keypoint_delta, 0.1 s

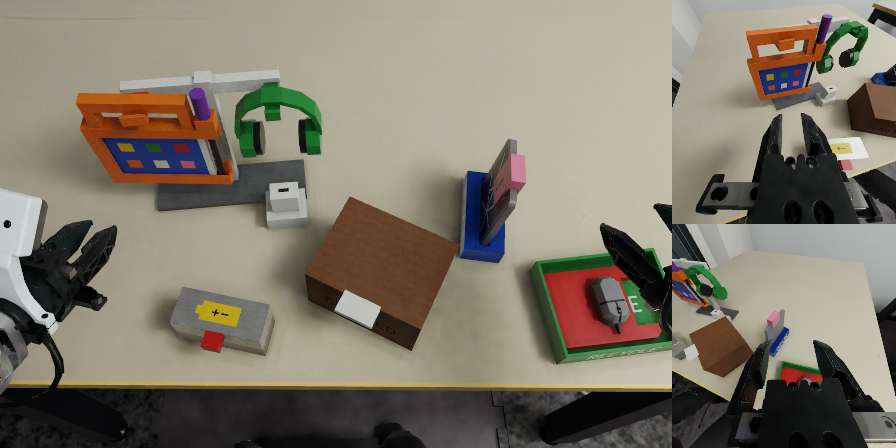R 278 469 244, -33 35 88, 94 0 35, 56. L -236 506 254, 27 41 87, 96 -8 -25, 24. Camera 677, 0 89 46, 100 0 0

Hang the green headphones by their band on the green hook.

R500500500496500498504500502 L442474485513488500506482509
